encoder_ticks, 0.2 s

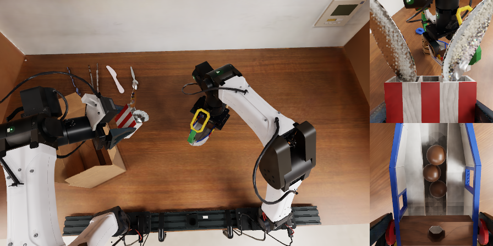R joints 27 117 101 -77 -5 62, 334 -63 119, -10 6 -99, -59 -81 1, 76. L joints 16 74 76 -74 60 70, 273 178 304, 38 -79 -48, -90 -44 2, 66. Camera 67 31 793, 36 -2 -93, -3 -100 0
2355,3381,3196,1175,1986,2758,76,2226,2885,2912,1201,2733,2850,66

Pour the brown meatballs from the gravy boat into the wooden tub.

2346,3390,3211,1159,1963,2746,34,2226,2885,2912,1201,2733,2850,60
